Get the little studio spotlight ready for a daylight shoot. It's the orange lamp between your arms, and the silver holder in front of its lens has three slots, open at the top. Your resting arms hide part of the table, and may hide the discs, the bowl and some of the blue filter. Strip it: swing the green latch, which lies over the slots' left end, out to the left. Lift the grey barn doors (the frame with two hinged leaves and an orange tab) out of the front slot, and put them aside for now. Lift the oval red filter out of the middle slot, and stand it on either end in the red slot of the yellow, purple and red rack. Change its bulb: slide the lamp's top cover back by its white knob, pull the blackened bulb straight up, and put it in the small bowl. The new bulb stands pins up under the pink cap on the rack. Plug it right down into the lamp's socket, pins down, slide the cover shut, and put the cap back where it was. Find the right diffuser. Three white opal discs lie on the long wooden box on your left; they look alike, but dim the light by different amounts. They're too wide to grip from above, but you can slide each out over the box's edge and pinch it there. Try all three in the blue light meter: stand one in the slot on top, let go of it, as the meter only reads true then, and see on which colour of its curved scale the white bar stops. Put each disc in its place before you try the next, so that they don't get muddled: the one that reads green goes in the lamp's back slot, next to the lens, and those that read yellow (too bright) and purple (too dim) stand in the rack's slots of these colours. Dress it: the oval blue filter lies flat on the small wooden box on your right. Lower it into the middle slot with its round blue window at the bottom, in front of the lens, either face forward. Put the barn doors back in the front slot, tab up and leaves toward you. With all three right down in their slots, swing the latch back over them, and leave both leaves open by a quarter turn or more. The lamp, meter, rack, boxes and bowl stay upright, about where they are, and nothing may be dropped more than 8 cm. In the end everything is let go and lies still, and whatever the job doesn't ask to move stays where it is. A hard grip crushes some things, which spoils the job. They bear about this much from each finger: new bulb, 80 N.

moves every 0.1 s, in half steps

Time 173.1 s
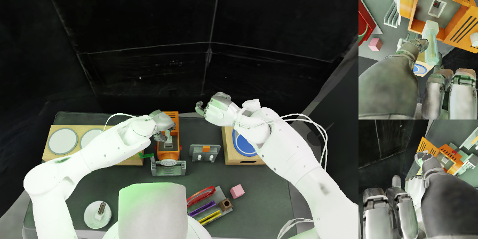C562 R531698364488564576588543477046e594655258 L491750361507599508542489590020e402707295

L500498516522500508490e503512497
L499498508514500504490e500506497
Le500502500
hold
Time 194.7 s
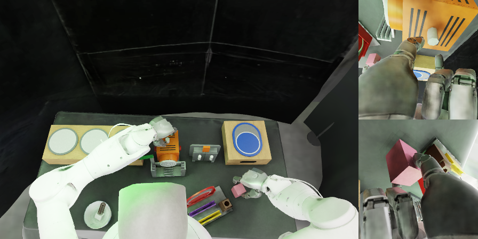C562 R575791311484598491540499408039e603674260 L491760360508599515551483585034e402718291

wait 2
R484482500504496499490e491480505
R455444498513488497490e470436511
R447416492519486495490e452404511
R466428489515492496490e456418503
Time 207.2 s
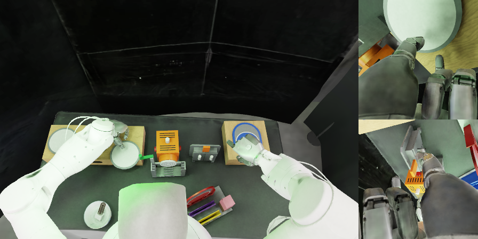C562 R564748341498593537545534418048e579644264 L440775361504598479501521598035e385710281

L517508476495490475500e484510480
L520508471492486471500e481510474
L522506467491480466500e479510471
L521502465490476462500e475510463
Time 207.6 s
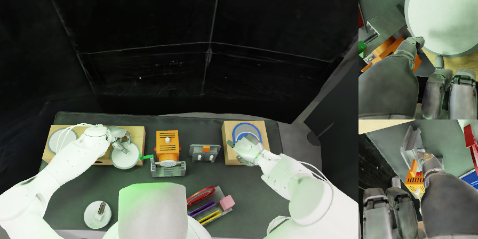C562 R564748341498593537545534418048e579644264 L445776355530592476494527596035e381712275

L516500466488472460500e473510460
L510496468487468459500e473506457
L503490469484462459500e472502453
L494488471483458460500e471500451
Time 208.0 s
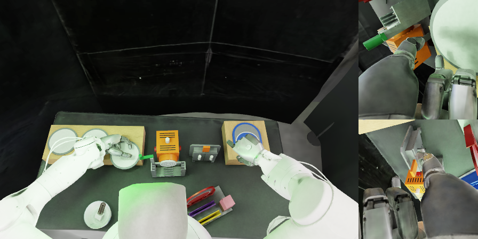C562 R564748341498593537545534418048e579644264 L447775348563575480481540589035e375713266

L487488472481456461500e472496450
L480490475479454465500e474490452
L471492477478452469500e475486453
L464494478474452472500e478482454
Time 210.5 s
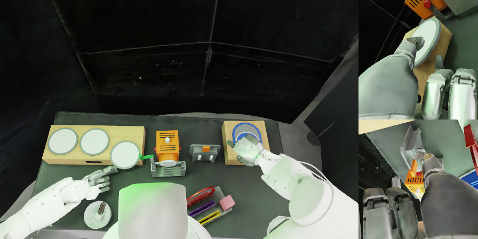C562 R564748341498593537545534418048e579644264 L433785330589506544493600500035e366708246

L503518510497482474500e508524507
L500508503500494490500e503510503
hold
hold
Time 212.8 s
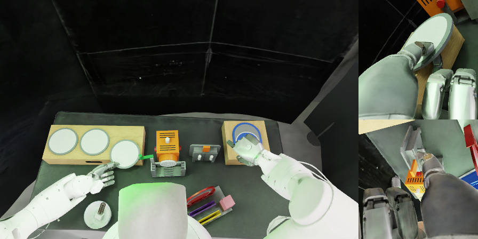C562 R564748341498593537545534418048e579644264 L436785337587499549501600500004e369713250

L498472501
L498482501
L500494500
hold
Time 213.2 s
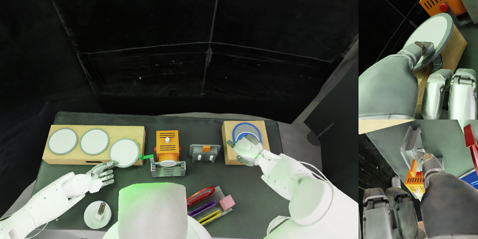C562 R564748341498593537545534418048e579644264 L436781337587499549501600500004e368711249

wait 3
L497498500503502503499e499498498
L495496497511506507499e497496497
L492496491521512514499e497492493
L492494484528518519499e494490489
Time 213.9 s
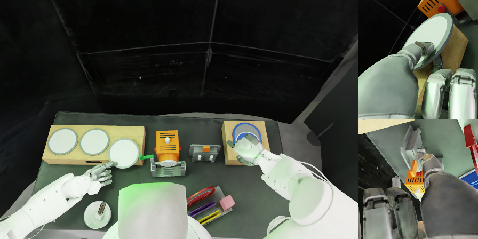C562 R564748341498593537545534418048e579644264 L435780336591501543494599511004e367710248

L494492477533524522499e493486488
L496490470535530523499e493484488
L500490462535534523499e494484487
L503494456535536521499e494484487
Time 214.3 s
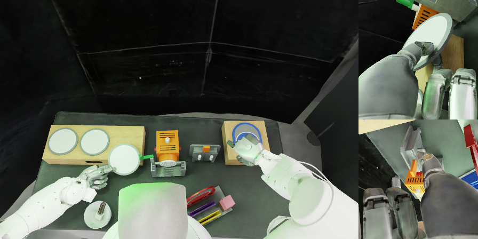C562 R564748341498593537545534418048e579644264 L434778329597509521483590540004e366707245

L505496449531536519499e494484489
L505498449527534517499e494482489
L503500453521530514499e495486491
L504502463515524509499e498490494
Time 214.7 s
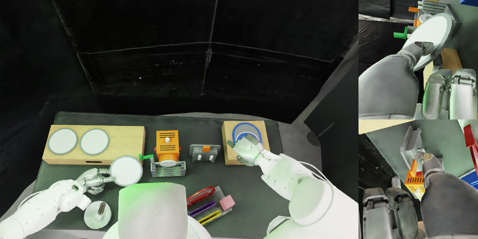C562 R564748341498593537545534418048e579644264 L435778320598517502485580558004e365704243

L502502477508514507499e497494497
L501500492503506503499e499496498
hold
hold
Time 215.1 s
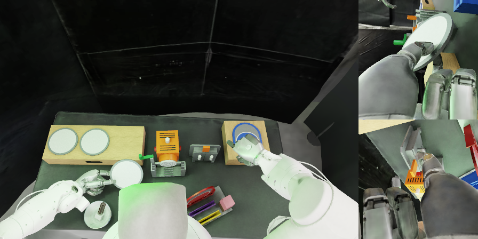C562 R564748341498593537545534418048e579644264 L435778317598520496487578562004e365703243

hold
hold
L503498500503502500499e500500500
L512492498508506501499e500502500
L522482498515514503499e501502502
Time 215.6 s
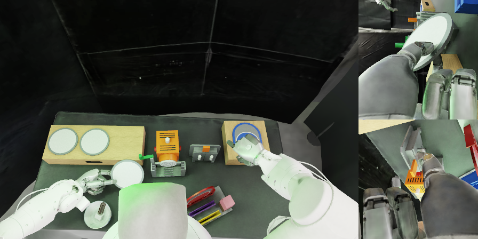C562 R564748341498593537545534418048e579644264 L437777317598521493488575565004e365703243

L531476493521522504499e501504504
L539468491527528504499e501506504
L544464488533532506499e501506504
L546462483538536508499e502506506
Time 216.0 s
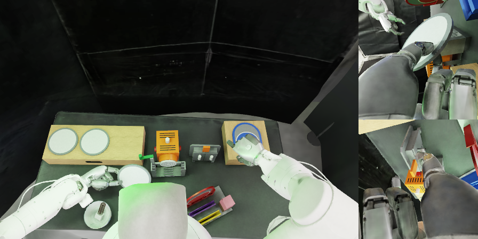C562 R564748341498593537545534418048e579644264 L445770315593529478501558581004e365704244

L546464481539538510499e502508506
L544466478542540510499e503510507
L539468476542542510499e503510507
L535472477541540513499e503508507
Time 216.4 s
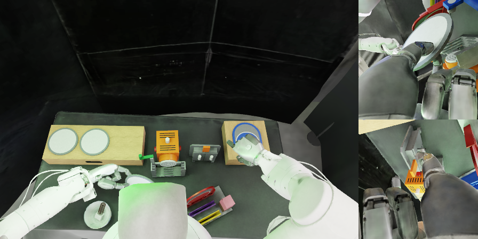C562 R564748341498593537545534418048e579644264 L453764311580546462524532592004e366706246

L529478479540538514499e503508507
L524482478540538514499e503508507
L519486482537534514499e502506506
L513490487531530513499e502506506
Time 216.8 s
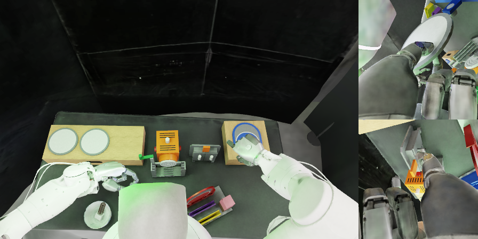C562 R564748341498593537545534418048e579644264 L458760307563566459546510588004e366707247

L508494491529524513499e502506506
L505496493524520511499e503504503
L503496495516514507499e503504503
L503496497508508504499e501502502
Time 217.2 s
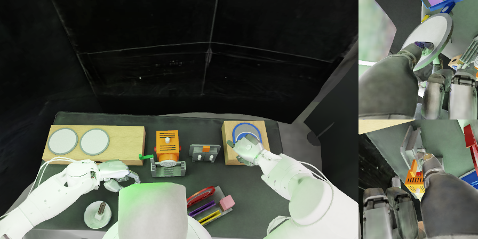C562 R564748341498593537545534418048e579644264 L459759306553576462557501582004e367708248

Le501500502
hold
hold
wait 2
L499512498500496500499
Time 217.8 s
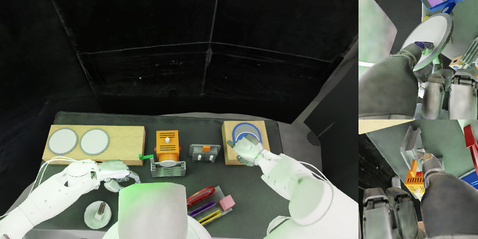C562 R564748341498593537545534418048e579644264 L459759306552576462558501582004e367708248

L499524496500494500499
L499522496
L500522500
L500526500
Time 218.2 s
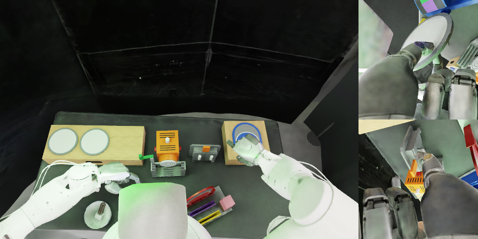C562 R564748341498593537545534418048e579644264 L459764305553577464556501583004e367710247

L502516499
L500514500
L500518500
L502518499
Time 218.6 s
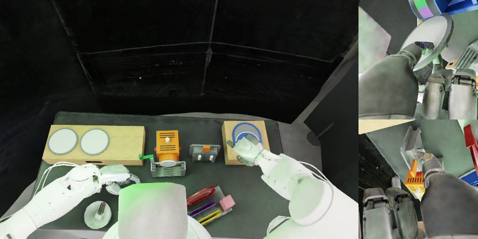C562 R564748341498593537545534418048e579644264 L459768305553577464556501583004e367711248

L502516499
L500516500
L500516500
L502514499
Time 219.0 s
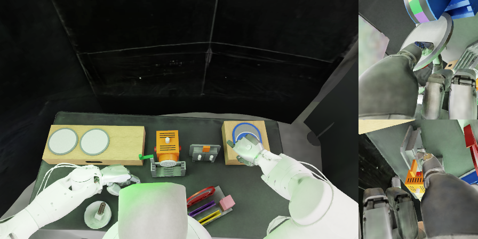C562 R564748341498593537545534418048e579644264 L459771305553577464556501583004e368713248

L502512499
L500510500
L499510498
L499510498
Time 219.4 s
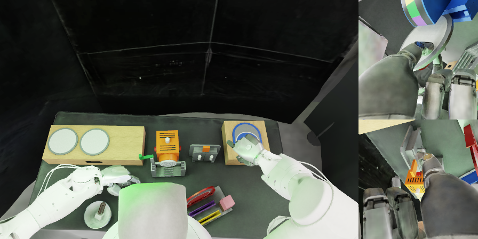C562 R564748341498593537545534418048e579644264 L459773305553576464556501583004e369714248

L500508500
L502508499
L502506499
L500506500
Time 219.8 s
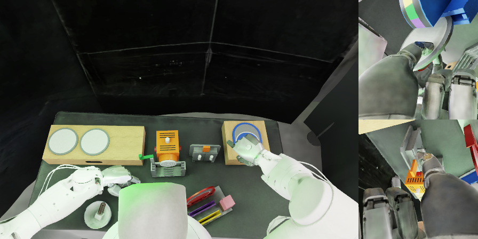C562 R564748341498593537545534418048e579644264 L459775305553576464556501583004e369715248

L500508500
L500508500
L499508498
L499508498
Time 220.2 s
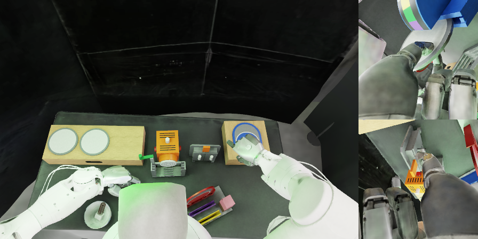C562 R564748341498593537545534418048e579644264 L459776305553576464556501583004e369716248

L502508499
L502508499
L500508500
L500506500
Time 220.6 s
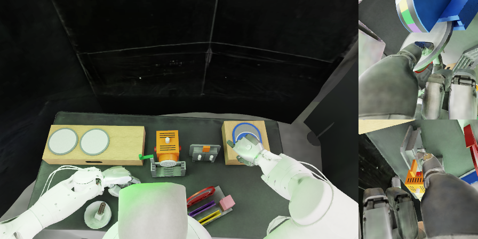C562 R564748341498593537545534418048e579644264 L459777305553576464556501583004e369716249

hold
Le497492503
Le497492503
hold
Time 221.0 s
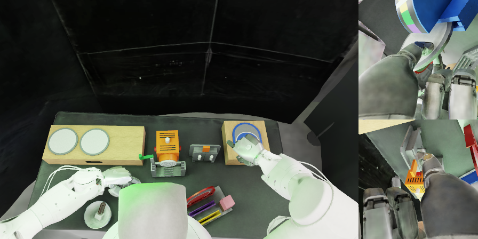C562 R564748341498593537545534418048e579644264 L459778305553576464556501583004e369716249

hold
hold
hold
hold
